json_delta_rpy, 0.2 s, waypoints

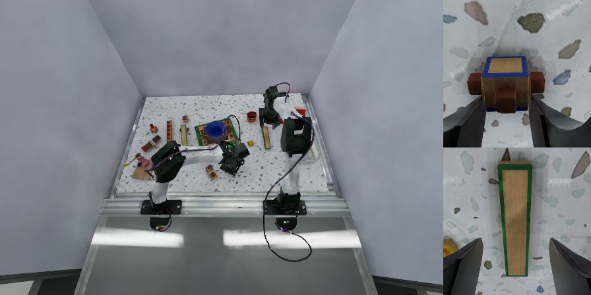R 438 -262 72, 26 1 -97, 3 -100 0, 57. L 182 -44 23, 26 -14 -96, -51 -86 -1, 35. Camera -208 -47 932, 51 5 -86, 1 -100 -5

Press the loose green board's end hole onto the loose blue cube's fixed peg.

{"right": {"position": {"x": 7.8, "y": 1.6, "z": -12.1}, "rotation": {"roll": 0.5, "pitch": -1.7, "yaw": 0.5}}, "left": {"position": {"x": -1.0, "y": 1.7, "z": -5.0}, "rotation": {"roll": 0.7, "pitch": 0.9, "yaw": -0.5}, "grip": 0.00}}
